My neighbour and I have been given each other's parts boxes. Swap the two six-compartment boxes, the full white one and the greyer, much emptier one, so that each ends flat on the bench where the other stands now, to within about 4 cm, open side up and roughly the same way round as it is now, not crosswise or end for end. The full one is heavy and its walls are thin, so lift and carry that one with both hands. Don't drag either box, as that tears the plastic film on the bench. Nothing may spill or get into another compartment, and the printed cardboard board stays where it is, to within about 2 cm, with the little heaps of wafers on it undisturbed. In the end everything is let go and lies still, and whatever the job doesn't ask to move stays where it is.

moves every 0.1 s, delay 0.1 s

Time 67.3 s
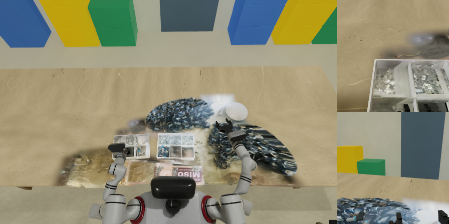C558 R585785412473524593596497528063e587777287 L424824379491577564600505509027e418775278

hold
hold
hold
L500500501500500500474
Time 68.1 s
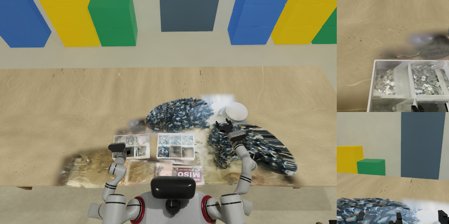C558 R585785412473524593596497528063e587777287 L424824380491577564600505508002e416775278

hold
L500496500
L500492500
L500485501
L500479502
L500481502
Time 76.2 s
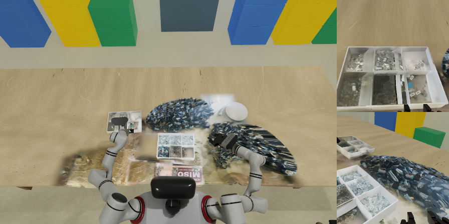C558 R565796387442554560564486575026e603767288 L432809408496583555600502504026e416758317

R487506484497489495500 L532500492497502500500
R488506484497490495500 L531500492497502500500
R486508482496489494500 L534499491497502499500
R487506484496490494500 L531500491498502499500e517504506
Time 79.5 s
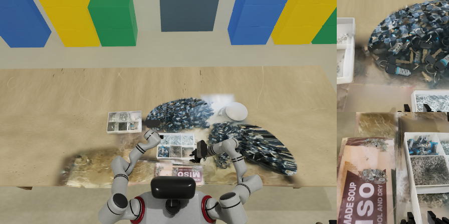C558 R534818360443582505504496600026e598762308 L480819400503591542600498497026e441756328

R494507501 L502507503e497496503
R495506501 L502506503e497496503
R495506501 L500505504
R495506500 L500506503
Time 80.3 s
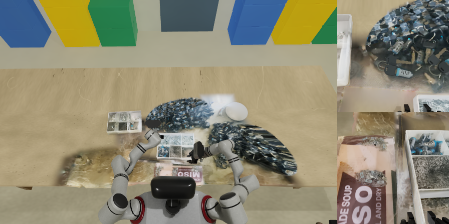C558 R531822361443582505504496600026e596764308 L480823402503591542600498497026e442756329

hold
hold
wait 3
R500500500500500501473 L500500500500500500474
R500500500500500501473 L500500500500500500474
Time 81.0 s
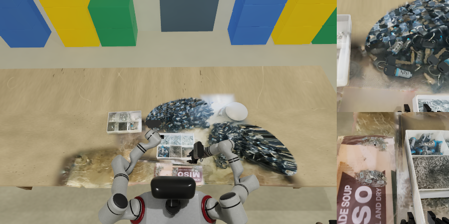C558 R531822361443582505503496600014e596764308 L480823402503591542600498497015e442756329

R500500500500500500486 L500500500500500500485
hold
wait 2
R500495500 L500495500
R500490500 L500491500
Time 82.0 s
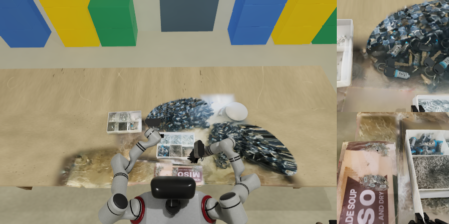C558 R531815360443582505503497600002e597762309 L480816401503591541600498496003e441753330

R500490503 L499490502
R500495503 L499494502
R499497502 L499497502
R499497502 L499497502
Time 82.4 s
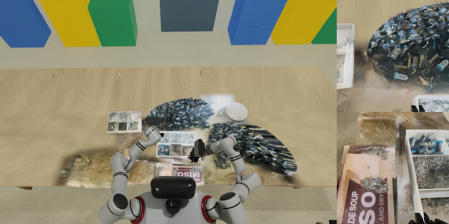C558 R531813360443582505503497600002e597761310 L481814401503591541600498496003e441752331

R499497503 L499497502
R499497503 L499497502
R500498502 L499498502
R500498501
hold
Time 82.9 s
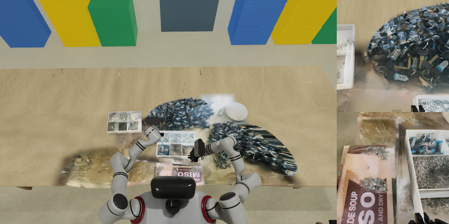C558 R531812360443582505503496600002e597761311 L481814402503591542600498496003e440752331

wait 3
R494500500 L494500500
R489500500 L489500500
R479501500 L479501498
R473501499 L471501497
R468501500500498500498 L465502496499498500498
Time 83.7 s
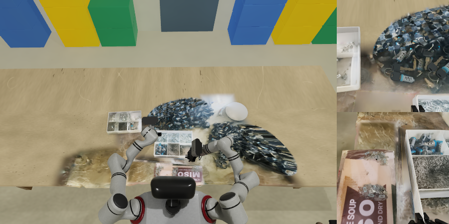C558 R523812361443582505504496600002e594762313 L473813402503590543600498496003e436753330

R467501501500497500498 L463502495499497499498
R473501500 L470502496
R472501500500498500498 L470502496499498500498
R469501500500498499498 L466502496500498500498
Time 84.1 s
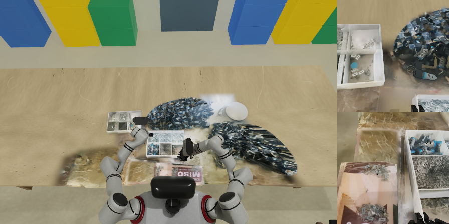C558 R512812361442582504501496600002e587762317 L461813401503591542600498499003e427754326

R471501500 L469501497
R472501500501498500498 L469502496500497500498
R469501501501497500498 L466501497
R471501500 L469501497
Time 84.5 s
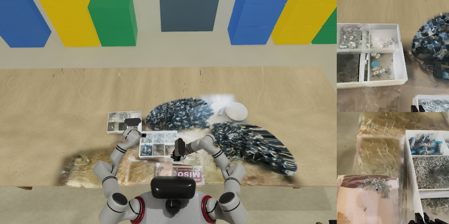C558 R500812361442582502498496600002e579762321 L447814400501591542600498501003e420754322

R471500500500498499498 L468501497499498500498
R468501500500498499498 L465501496499497500498
R471501500 L469501496e489502489
R472501500500498500498 L469502496500498499498e489503489
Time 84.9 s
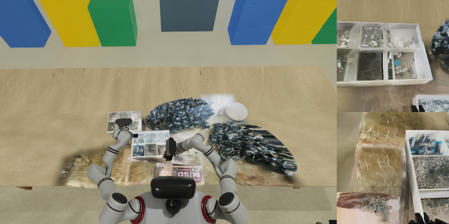C558 R488812362442582501496496600002e571760325 L435813399500591542600498504003e413754318

R469501500500497500498e480488512 L466502496500497499498
R471501500e482487511 L469501496
R472500501501498499498 L470500497
R468500501500498499498 L466501497500498500498
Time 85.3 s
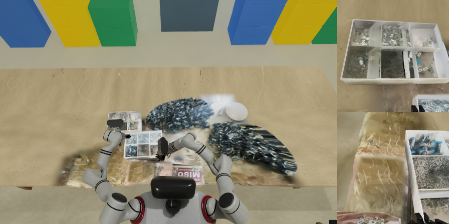C558 R476812362442582500494496600002e563756329 L422813398500591542600498505003e409754315

R471500500 L469501496500497500498
R471503499501498500498 L470504498
R471505500e478487505 L470506499
R472505499e479485505 L472506498
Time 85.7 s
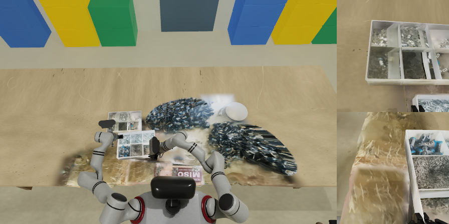C558 R464814362442582498492496600002e554752331 L409815397499591542600498507003e405752312

R485502499 L485503499
R491507500 L491507500
R493512500 L493512500
R493513499 L493514499
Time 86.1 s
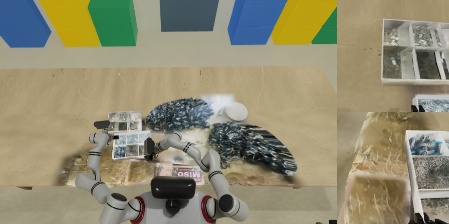C558 R459816362442581499492496600002e549750331 L404817397498591542600498508003e404752310

R495511499 L495511499
R496509499e496494502 L496509499
R498508499e498493503 L498509499
R500507501 L500508501
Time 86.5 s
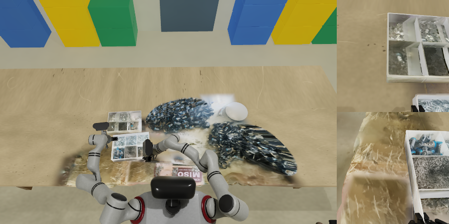C558 R457820362442582498491496600002e547750331 L402821397498591542600498508003e404753310

R501508502 L500508501
R500508500 L500508500
R500506499 L500506500
R501504500 L500504500
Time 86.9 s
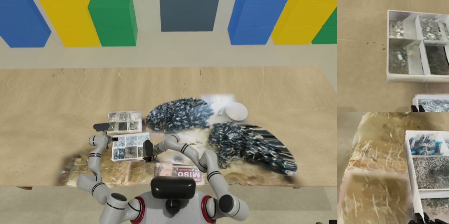C558 R457822362442581499492496600002e547749331 L402823397498591542600498508003e404754309

R501503500e500496503 L501503499
R501502499e500495503 L501503498
R502501499 L501502498
R502502499 L501503498
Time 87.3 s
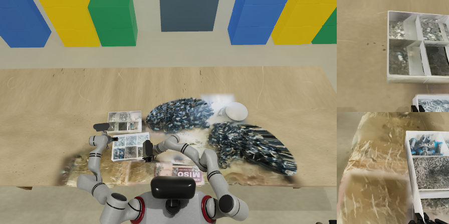C558 R457822363442581499492495600002e547749332 L402823398498590543600498508003e404754309

R501502499 L501502499
R501502499 L501502499
R501501499 L501502499
L501502499
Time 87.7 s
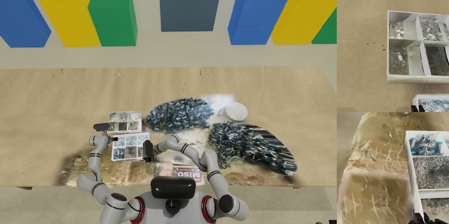C558 R457822363442581499492495600002e547749332 L402823398498590543600498508003e404754309

L500502499
L500502499
L501502499
L501502499
R501501500500500499524 L500502499499499500524
R501501500500500499524 L501502499499499500524
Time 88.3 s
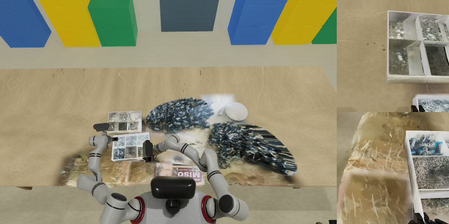C558 R457822362442582499491495599007e547748332 L402824397498591542600498508008e404754309

R500501500500500500518 L501501499500500499518
L503499501
hold
hold
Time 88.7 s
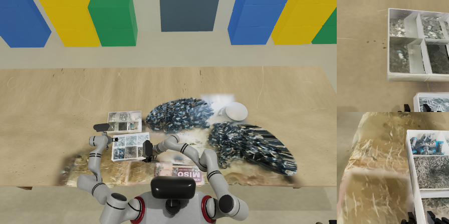C558 R457822362443582499491495599025e548748332 L402824397498591542600498509026e405754309

hold
R505493500 L500498500
R509486500 L500496499
R517478503 L500495497
R522474503 L499495496
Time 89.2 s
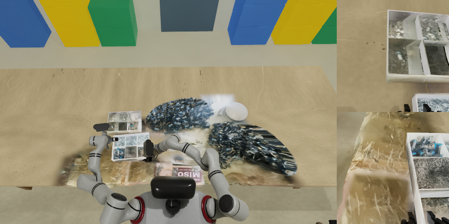C558 R460817361442582498491496599025e552748333 L403823397499590543600497508026e404754309

R522476504 L499496496
R527482504 L499494496
R532485503 L499493495
R536487504e534494503 L498492495
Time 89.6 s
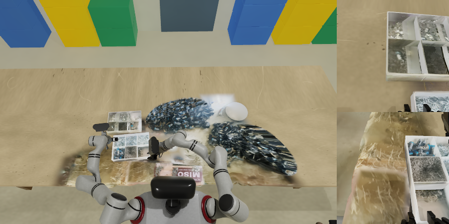C558 R470809362442582498490495599025e562746335 L403820396499590543600497508026e403754308

R522492503e521494502 L499496497
R524495503 L499495496
R531495500 L499492495501500501500
R539495503 L499489494
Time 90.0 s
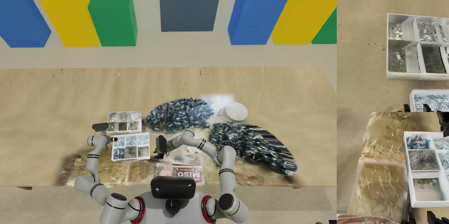C558 R481806362442582498491495599025e572745335 L403817395499590543600498508026e402753307

R524497503 L498495495
R523497502 L498494497501500501500
R530496500 L500490497503500501500
R539496503 L500487497503500501500
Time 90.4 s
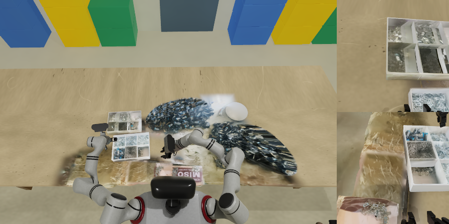C558 R492804363442582499491495599025e581745333 L403813394498589546600498508026e401753305

R524498502 L498493497
R524497501 L499496504502499501500
R530495500 L502496509503499502500
R539496503 L504495512504500502500
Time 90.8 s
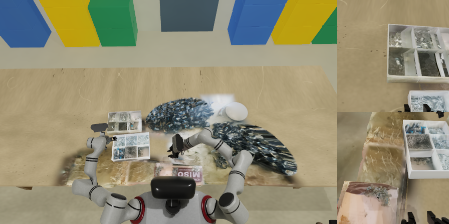C558 R504803363442582499491495599025e589744329 L403811395496587548600500509026e400753304

R524498501 L504496508
R523498500 L503498508502501501500
R530495500 L503499512503501501500
R539496502 L504499514503500501500
